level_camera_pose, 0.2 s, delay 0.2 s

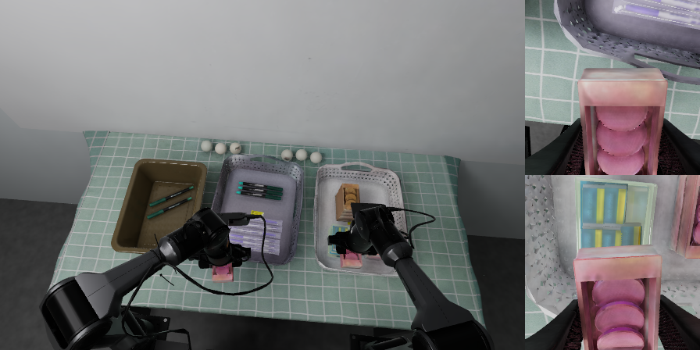R 248 855 255, 1 100 1, 100 -1 -4, 51. L -87 839 215, -1 100 -2, 100 1 5, 50. Camera 980, 1 87 49, 100 -2 0
R562714314501600501600499496051 L478710304499600498600501505050

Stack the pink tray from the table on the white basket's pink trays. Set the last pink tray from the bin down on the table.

R586722325501600500599499489038 L502724289499600500599501488038
